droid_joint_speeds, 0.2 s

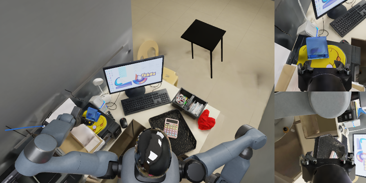R joints -134 -28 -14 123 -26 -29 76, 104 -262 108, 55 64 -54, 45 32 84, 80. L joints 54 55 15 -123 -105 10 22, 334 425 250, 41 -15 -90, -37 -93 -1, 76. Camera -118 44 1400, 52 3 -85, 5 -100 -1

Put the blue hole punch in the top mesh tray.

[0.00, 0.00, 0.00, 0.00, 0.00, 0.00, 0.00, 0.22, -0.12, -0.15, 0.13, 0.07, -0.09, -0.12, -0.05, 0.26]
